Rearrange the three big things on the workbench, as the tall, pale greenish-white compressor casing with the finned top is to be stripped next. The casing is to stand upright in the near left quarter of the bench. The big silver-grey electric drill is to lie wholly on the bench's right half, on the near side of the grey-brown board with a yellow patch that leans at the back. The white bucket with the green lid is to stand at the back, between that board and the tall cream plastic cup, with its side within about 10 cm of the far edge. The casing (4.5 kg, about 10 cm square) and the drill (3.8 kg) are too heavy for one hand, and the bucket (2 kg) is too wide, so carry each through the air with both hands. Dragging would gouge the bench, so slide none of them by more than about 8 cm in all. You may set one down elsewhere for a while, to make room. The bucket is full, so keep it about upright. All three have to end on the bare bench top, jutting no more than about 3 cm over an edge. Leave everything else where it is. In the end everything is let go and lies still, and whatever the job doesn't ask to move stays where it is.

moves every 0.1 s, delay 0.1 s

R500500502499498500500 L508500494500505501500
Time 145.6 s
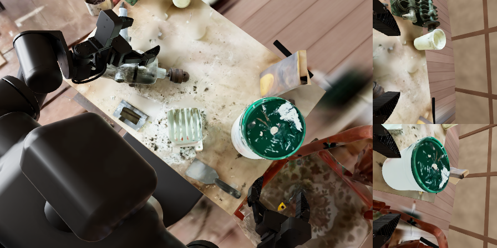C583 R566694237532557576592500461105e481655136 L472695344558557558570502428105e380684267

R500500503499497500500 L517500489500510501500
R501499505499495500500e524490486 L526499484500515502500
R501499505498494500500e530487484 L530500481500518502500e488489544
R502501501497496500500 L520499488500512501500e485486535
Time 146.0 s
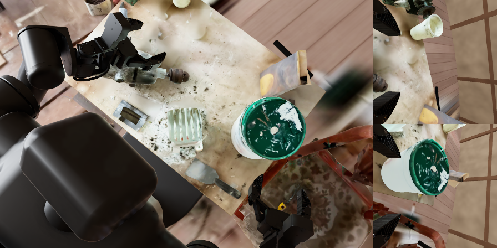C583 R566694239527558577595499468105e487654134 L482694337567559545554503416105e379682275

R501501502498496500500 L517501489500511502500
R502500505498495500500 L526500483500516502500
R502499504499496500500e519492493 L519499488500511502500e497488533
R501498504499496500500e519490492 L519500488500511502500e499485535
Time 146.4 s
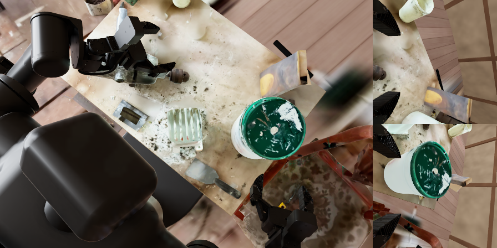C583 R567693240522560577596499473105e495652131 L490694332572561533539504408105e376677290

R501501503498495500500 L526500484501516502500
R501501502498496500500 L519500488501512501500
R501500503499496500500 L520499488500511501500
R501499505498494500500 L526500483500516502500
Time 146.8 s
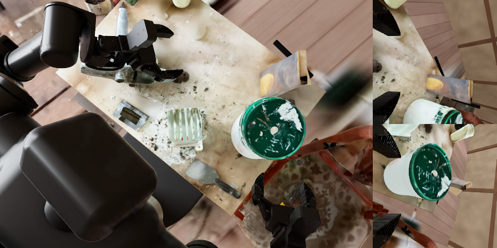C583 R567694241517562577598499479105e501650130 L499694326576562519521504402105e378672302

R502499504499496500500 L519499490501511502500e510484531
R502498504499496500500 L519499490501511502500e512484529
R501499505498495500500e521493498 L526500483500516502500
R502499504499496500500e517493498 L520499489501511501500
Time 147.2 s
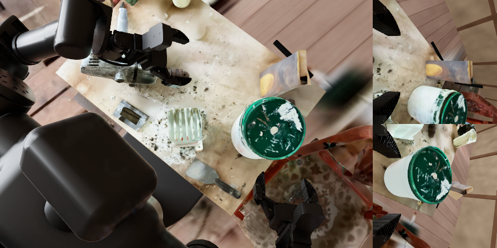C583 R567693243512563576599499486105e508649129 L509694320577564503500504400105e385668313

R501500503499496500500 L519499489501511502500
R500500504498495500500 L526500483500516502500
R501499504499496500500 L520499489500511501500
R501499504499496500500 L520499488500511501500
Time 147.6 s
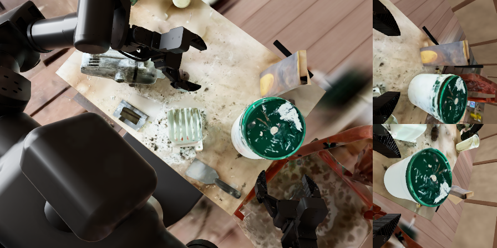C583 R567694244507565576600499492105e514647129 L517694315575566490483505402105e394664321

R501499505498495500500 L526499482500516502500
R501499504499496500500 L520498489501511501500
R502499504499496500500 L520499489501511501500
R501499505498495500500 L526500483500516502500
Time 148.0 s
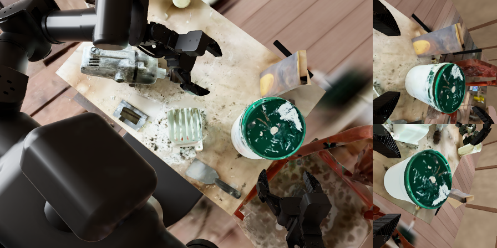C583 R568693246502566575600499498105e520646130 L525694309570567476465504406105e404660327

R500499504499496500500e516493501 L520499488500511501500
R501499504499496500500e515492501 L520500489501511502500
R501501504498495501500 L525501483500516502500
R501500504498496500500 L520498488501511501500
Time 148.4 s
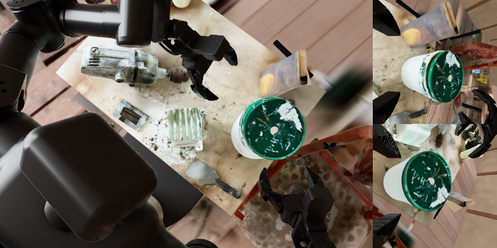C583 R568693248497568573600499505105e526644131 L535693301562568461446502416105e415656330

R501500504499496500500 L517501492501510502500
R500500504499496500500 L520500488500512502500
R501500504499496500500 L521500489500511501500
R500499502 L511500494501506501500
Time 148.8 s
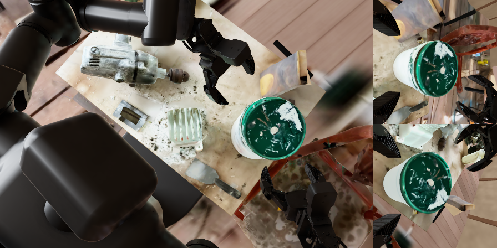C583 R568693249493569572599500510105e530642132 L542693297554569452433501426105e426652332

R501499502499498500500 L509501496501505501500
R500499503 L510500494500506501500
R500499502499498500500 L510500494500506501500
R500500501 L508500496500505500500
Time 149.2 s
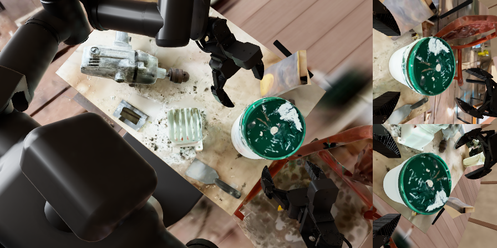C583 R568693250491570571599500513105e533642133 L546693295549570449427500431105e432650332

R501500501500498500500 L507500497500503500500
R501500501 L505501497501502501500
R500500502 L505500497501503500500
R500500502500499500500 L505500497500503500500
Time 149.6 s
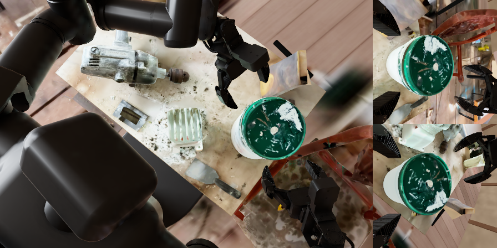C583 R568693250491570570599500514105e534641133 L548693293547570447424501434105e436649331

R500500501499498500500 L505501498500503501500
L505500498
L503500499
hold
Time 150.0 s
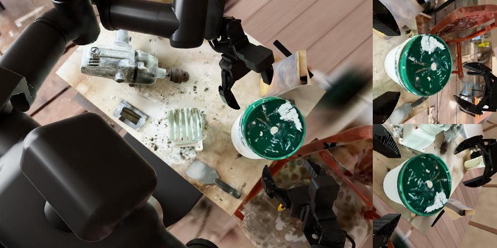C583 R568693251490571570599500515105e535641133 L549693292545571445423500436105e438648331

hold
hold
hold
Re496514504
Re491527508
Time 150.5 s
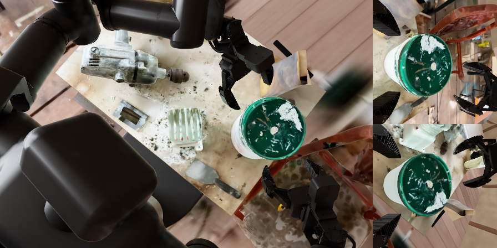C583 R569693250490572569599499516105e535643134 L549693292545571445423500437105e438648331

R498499503e488533511
R499499503e489532512
R499499502
hold
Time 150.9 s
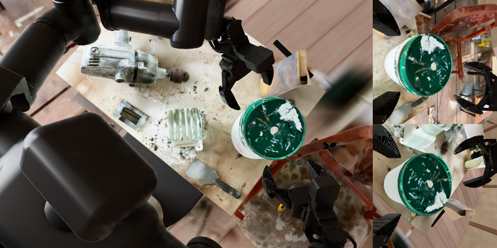C583 R568693251489571570599499516105e532651136 L549693292545571445423500437105e438648331

hold
hold
hold
hold
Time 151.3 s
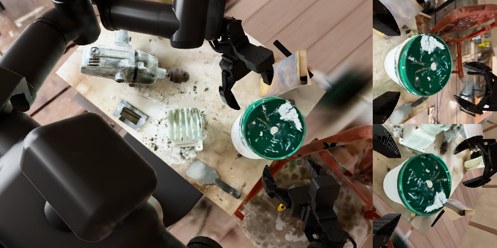C583 R568693251489571570599500516105e531653137 L549693292545571445423500437105e438648331

hold
hold
hold
hold
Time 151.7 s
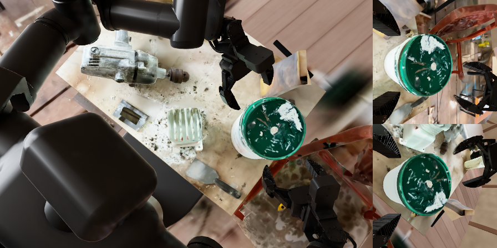C583 R568693251489571570599500515105e531653138 L549693292545571445423500437105e438648330

hold
R500515502 L502515499
R501530504 L503530499
R499533502 L501534497
R498534502 L501533496
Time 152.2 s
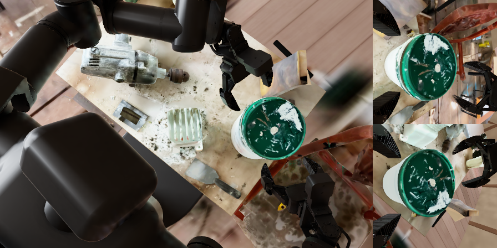C583 R569701252490571570599499516105e530654138 L551702292545571446423500437105e438651329

R498536503 L502534495
R496537503 L500537494
R495535506 L501536492
R495535509 L502536489
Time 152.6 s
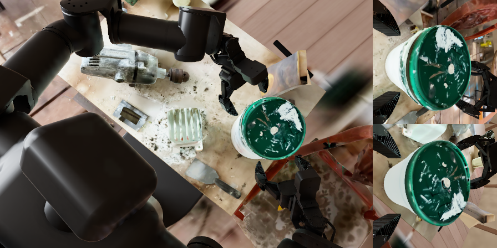C583 R568716254490571570599499515105e530656139 L552715290545571446423501437105e440656325

R494523510 L503524487
R494511511 L503513487
R497502511501499500500 L505502488499501499500
R497498510 L504499488
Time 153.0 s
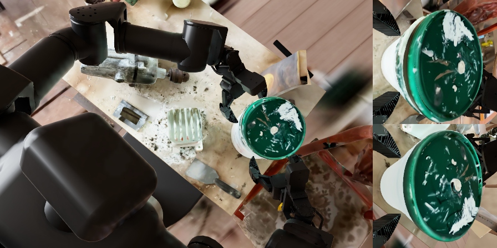C583 R566722258489571570599500515107e531659142 L554721286545571445422500437105e441659322

R497494510502499500500 L504496489499502499500
R496491510503498500500 L504493486498502498500
R494489511504498500500 L505491483498503497500
R494487512505498500500 L505489480497503497500
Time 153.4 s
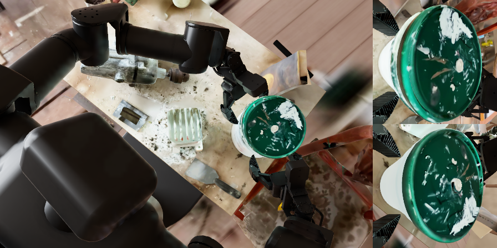C583 R566722258489571569599500515107e532659142 L554721286545571446423500437106e442659322

R493483513505498500500 L505484479497504497500
R493479513505497499500 L505480477497504497500
R493475513505497499500 L505476478497504497500
R493473512504497500500 L506472477496504496500
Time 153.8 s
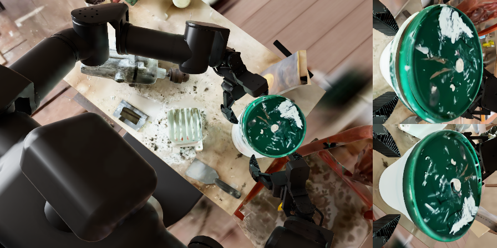C583 R566720259490571570599500515107e532659142 L554720286545572447423501436106e442659322

R492472512504497500500 L505470477496505496500
R492471512505496499500 L504469478496505496500e503491505
R492471512505496499500 L504468478496505496500
R491473511504497500500 L503470477497505497500
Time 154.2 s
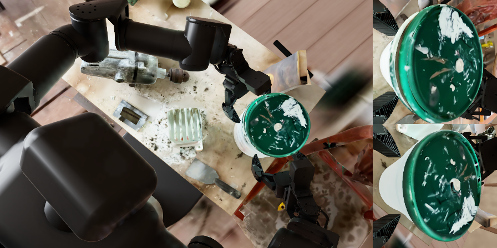C583 R567714259491571570599499514107e532659142 L555714286545571447423501436106e443657324

R490479511504497500500 L502477477496505497500
R491483512505496500500 L503481478496505496500
R491486511505496500500 L503484477496505496500
R491486511504496500500 L503483477496505496500
